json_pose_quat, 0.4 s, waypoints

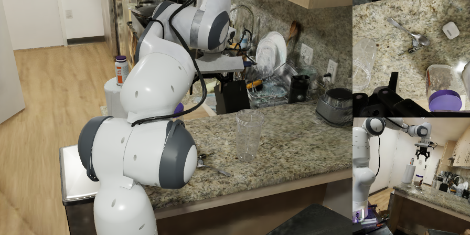R 533 -59 375, 23 7 -97, -31 95 0, 89. Camera -545 -202 912, 85 19 -50, 21 -98 0
{"arm": {"position": [0.533, -0.059, 0.375], "rotation": [0.118, -0.157, 0.980, 0.019], "gripper": 0.089}}

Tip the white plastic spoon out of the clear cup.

{"arm": {"position": [0.540, -0.073, 0.353], "rotation": [0.148, -0.168, 0.974, 0.031]}}
